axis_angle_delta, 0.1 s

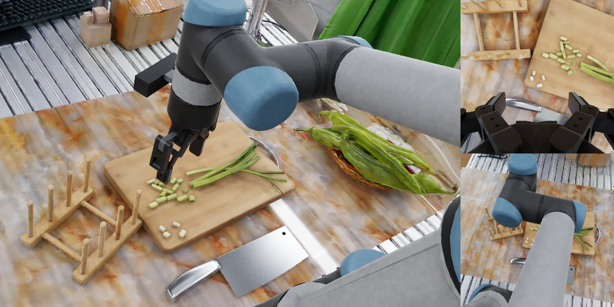R 340 105 192, -1 0 -100, 38 -93 0, 81. Camera -112 492 803, 49 -54 -69, -56 -80 23

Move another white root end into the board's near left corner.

position: 0.0 -0.3 1.6; rotation: -0.84 -0.54 -0.01 0.5; gripper: 8.5
